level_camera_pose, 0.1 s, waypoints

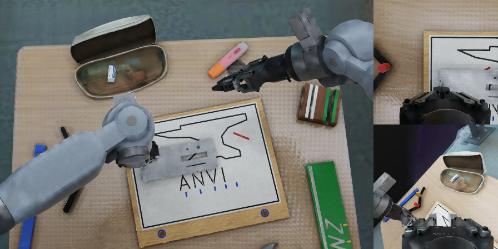R 66 1104 413, -77 64 0, 47 56 69, 22. L -105 1276 282, 0 100 -1, 98 0 20, 2. Camera 1324, 0 96 29, 100 0 0
R517776353423564500547556569022 L474819321500600499598500520002

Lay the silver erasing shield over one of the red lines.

R517776353423564499547556568024 L474821321501600498598500519000
